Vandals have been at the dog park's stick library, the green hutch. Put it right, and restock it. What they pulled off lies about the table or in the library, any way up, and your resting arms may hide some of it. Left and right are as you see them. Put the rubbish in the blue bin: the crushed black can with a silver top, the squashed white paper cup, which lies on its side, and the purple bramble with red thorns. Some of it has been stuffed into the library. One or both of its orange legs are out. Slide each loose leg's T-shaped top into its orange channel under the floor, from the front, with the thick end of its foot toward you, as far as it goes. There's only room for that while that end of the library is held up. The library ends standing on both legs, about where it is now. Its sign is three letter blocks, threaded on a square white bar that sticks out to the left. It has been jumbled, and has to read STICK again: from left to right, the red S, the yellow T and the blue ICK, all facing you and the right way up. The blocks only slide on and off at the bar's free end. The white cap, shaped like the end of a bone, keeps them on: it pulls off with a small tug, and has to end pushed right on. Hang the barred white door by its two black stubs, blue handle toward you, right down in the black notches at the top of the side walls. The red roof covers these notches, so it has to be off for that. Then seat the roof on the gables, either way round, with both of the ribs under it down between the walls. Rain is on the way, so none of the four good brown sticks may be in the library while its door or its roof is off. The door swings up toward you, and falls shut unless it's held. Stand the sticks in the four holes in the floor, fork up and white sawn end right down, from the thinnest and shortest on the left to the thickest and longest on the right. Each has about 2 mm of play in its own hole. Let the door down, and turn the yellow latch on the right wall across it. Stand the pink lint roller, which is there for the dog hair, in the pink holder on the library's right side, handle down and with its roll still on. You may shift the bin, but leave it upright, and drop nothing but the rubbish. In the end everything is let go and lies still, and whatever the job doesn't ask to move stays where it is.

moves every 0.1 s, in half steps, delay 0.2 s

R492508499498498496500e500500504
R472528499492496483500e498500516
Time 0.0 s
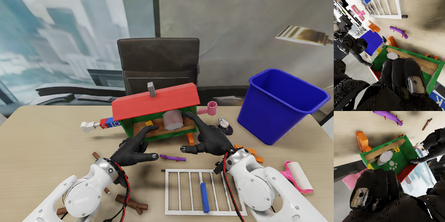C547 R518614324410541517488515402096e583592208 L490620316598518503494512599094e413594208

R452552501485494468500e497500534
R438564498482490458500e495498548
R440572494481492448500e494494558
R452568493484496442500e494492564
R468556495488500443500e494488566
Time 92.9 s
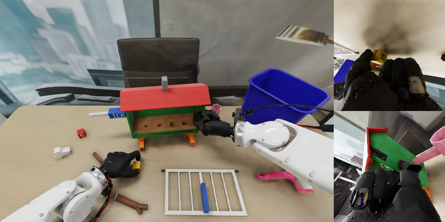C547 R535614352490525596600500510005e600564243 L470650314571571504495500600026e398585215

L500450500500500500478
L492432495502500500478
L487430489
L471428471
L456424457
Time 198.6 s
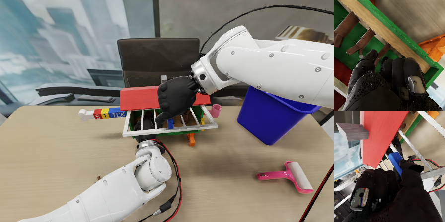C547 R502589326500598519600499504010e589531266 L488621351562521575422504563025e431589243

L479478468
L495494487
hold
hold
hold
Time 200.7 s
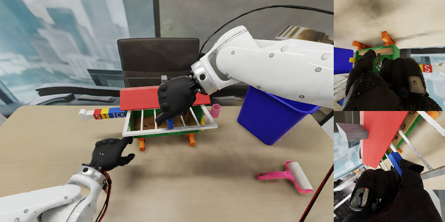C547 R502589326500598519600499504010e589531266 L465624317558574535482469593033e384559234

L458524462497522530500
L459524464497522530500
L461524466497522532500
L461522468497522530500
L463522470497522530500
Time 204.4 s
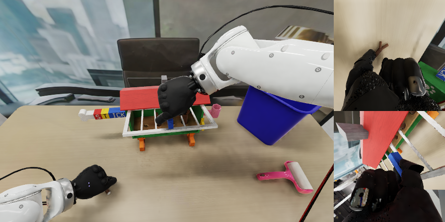C547 R502589326501598519600499504010e589531266 L440647297487598511565500576033e377545230

L500516500
L500514498
L500510498
L500508498
L500506498
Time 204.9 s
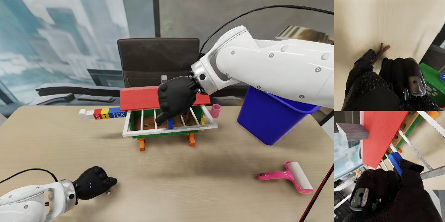C547 R502589326501598519600499504010e589531266 L440650297487598511565500576033e378546231

L500506498
L500508498
L500508498
L500508498
L500500500
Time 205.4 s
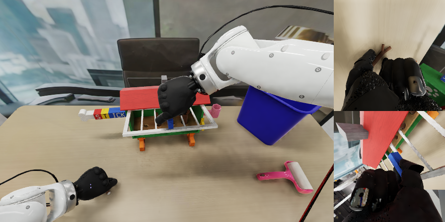C547 R502589326501598519600499504010e589531266 L440651297487598511565500576033e378546231

hold
hold
hold
L500504498500500500486
L500506498500502500486
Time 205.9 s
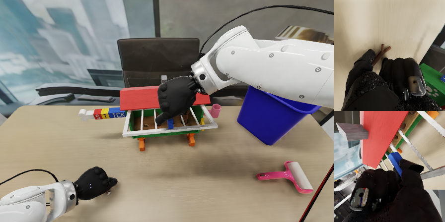C547 R502589326501598519600499504010e589531266 L440651297487598511565500576034e378547231

L500508498500502500488
L500508498500500500493
L502506498500500500485
L502504498500500500488
hold
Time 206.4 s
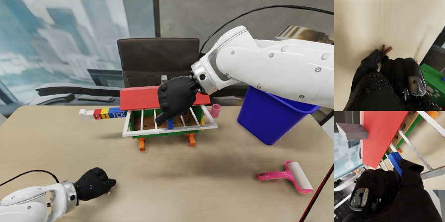C547 R502589326501598519600499504010e589531266 L440652297487598511565500576008e378546231

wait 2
L500476500
L500452500
L499460506
L501482506
L500496502
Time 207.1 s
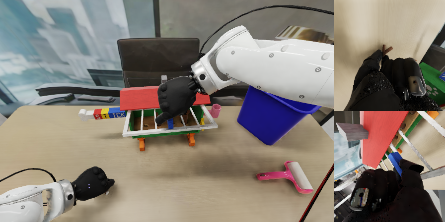C547 R502589326501598519600499504010e589531266 L440647296487598511565500576008e377545230

L500496504
L500496504
L500496504
hold
hold
hold
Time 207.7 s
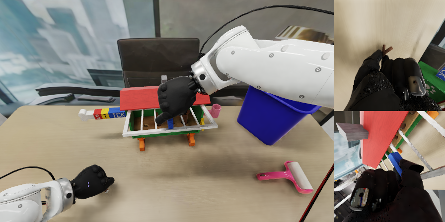C547 R502589326501598519600499504010e589531266 L440646297487598511565500576008e377544230

hold
L502500502502502498496e500500500
L512498505506510497496e501500506
L525496511510520497496e505500515
L539496512515530495496e510502523
L547494511517538494496e511500529
L550494501519548494496e515498536
L551494493519556496496e516494540
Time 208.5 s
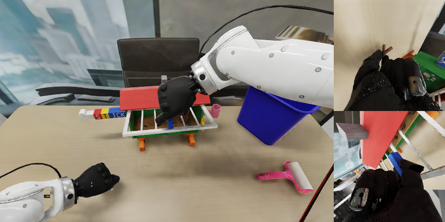C547 R502589326501598519600499504010e589531266 L448644299495597524579490560008e378544234

L544500478516562498496e520490542
L534502465514568499496e522486544
L515508451510572505496e522482544
L494512443507572509496e524478543
L472514439503572510496e524476541
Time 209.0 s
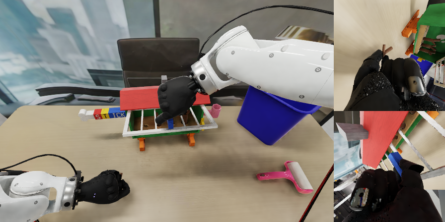C547 R502589326501598519600499504010e589531266 L459644291516593534598483503008e383541244

L448516439498570516496e524474539
L427512445496564520496e523472534
L416506454492558521496e521472530
L413502463492550521496e520474526
L420498474492540519496e516478520
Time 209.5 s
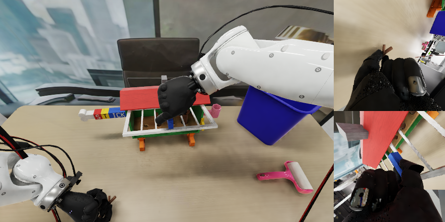C547 R502589326501598519600499504010e589531266 L446646275520596520583494445008e388535252

L435496482492528515496e511484513
L461496492495516510496e507490509
L482498496498506504496e504496504
L494500497
L496500496
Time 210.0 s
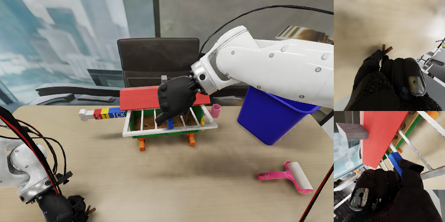C547 R502589326501598519600499504010e589531266 L433645271513598511570499428008e391531256

L498500498
hold
L498518498
L498536498
L500532498
L502522498
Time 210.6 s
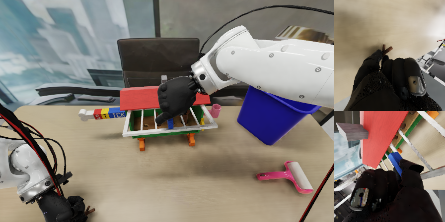C547 R502589326500598519600499504010e589531266 L432649271513599511569499428008e392533257

L502510500500500500514
L502504500500500500510
hold
hold
hold
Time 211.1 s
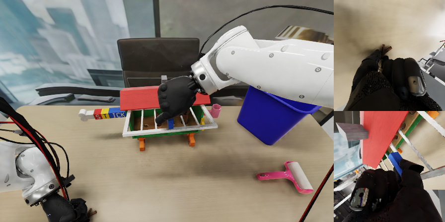C547 R502589326500598519600499504010e589531266 L432652271513599511569499428012e394535258

hold
L502496500500500498515
L500492500500500498515
L498472498500500500507
L494452497
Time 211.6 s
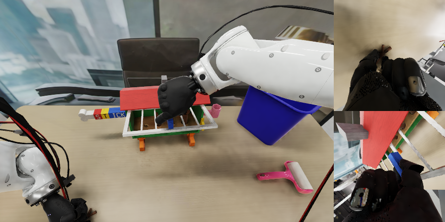C547 R502589326500598519600499504010e589531266 L432651271513598511569499428024e393534257

L494444497
L494444495
L496466496
L496488500e502486500
L496500498e505492507
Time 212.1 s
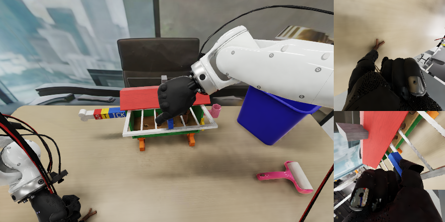C547 R502589326500598519600499504010e589531266 L432640271513598511569499428025e389527254

hold
hold
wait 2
L500500500500484500500
L502500500502466502500
L500500498502460502500
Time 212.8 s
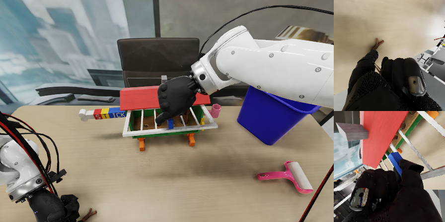C547 R502589326500598519600499504010e589531266 L431639271513598512572499431025e388526252

L502498496500462500500
L502498498500462500500
L504498498500460500500
L504498498500460500510
L502498496502462500510
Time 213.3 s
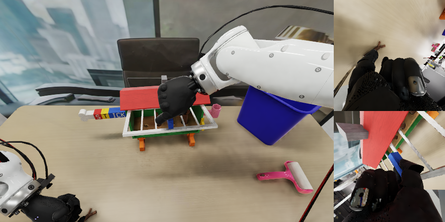C547 R502589326500598519600499504010e589531266 L432640271505598517592501462025e381526241

L504498496502462500505
L506498497500460500500
L506498499500460500500
L504498498500462500500
L506498499500462500500
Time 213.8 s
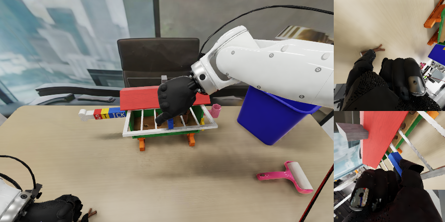C547 R502589326500598519600499504010e589531266 L432640272497598519600503498033e375527228

L506498499502462500500
L506498497502462498500
L506498497500460498500
L506498497500460500500
L508498497502462500500
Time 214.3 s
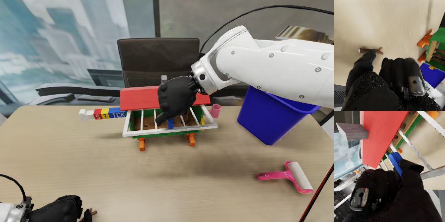C547 R502589326500598519600499504010e589531266 L432640272490598518594504534033e372531214

L508498497500462500500
L509500495500462500500
L509500495500462500500
L509502493500462500500
L509502495500464500500
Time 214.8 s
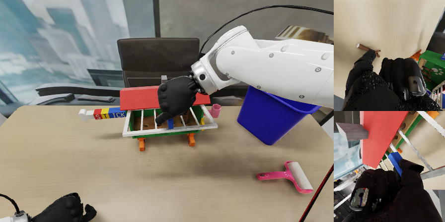C547 R502589326500598519600499504010e589531266 L432639273483597514575504566033e372533210

L509504491498464500500
L509504491498464500500
L511502491500466500500
L511502493500464500500
L511502493498464500500
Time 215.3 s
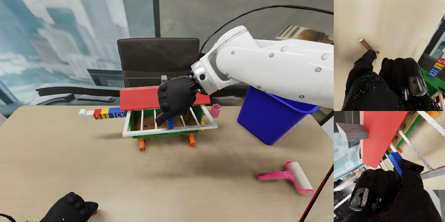C547 R502589326500598519600499504010e589531266 L433639273478597509546503589033e374532224

L513502495500464500500
L512502497500464500500
L512502497498464500500e521538534
L512500499500464500500e513550511
L512500499502462498500
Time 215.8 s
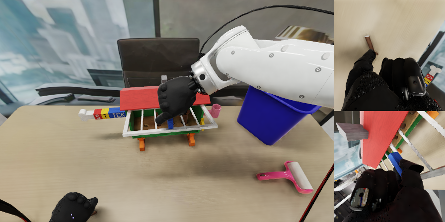C547 R502589326500598519600499504010e589531266 L433639273475597500512503599033e378539236

L512502497500462498500
L506504497500460500500
L506504499500460500500
L508504497500460498500
L508502499500460498500e527572472
